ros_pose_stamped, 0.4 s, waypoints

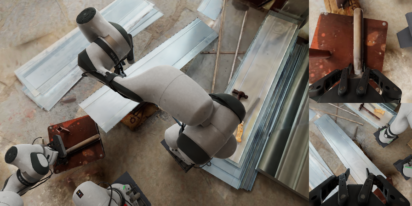R 416 -184 562, -9 -15 -99, -83 56 -1, 60. L 382 332 211, -5 -22 -97, -98 21 1, 47. Camera -17 -17 1343, 25 -21 -94, -64 -77 0
right_pose: {position: {x: 0.4163, y: -0.1845, z: 0.5617}, orientation: {x: 0.468, y: -0.880, z: 0.044, w: 0.074}}
right_gripper: {position: 0.0603}
left_pose: {position: {x: 0.3822, y: 0.3315, z: 0.2115}, orientation: {x: 0.626, y: -0.772, z: 0.068, w: 0.090}}
left_gripper: {position: 0.0475}

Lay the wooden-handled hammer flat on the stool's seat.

right_pose: {position: {x: 0.4162, y: -0.1845, z: 0.5617}, orientation: {x: 0.468, y: -0.880, z: 0.045, w: 0.074}}
right_gripper: {position: 0.0604}
left_pose: {position: {x: 0.3835, y: 0.3432, z: 0.2566}, orientation: {x: 0.626, y: -0.771, z: 0.065, w: 0.094}}
left_gripper: {position: 0.0601}
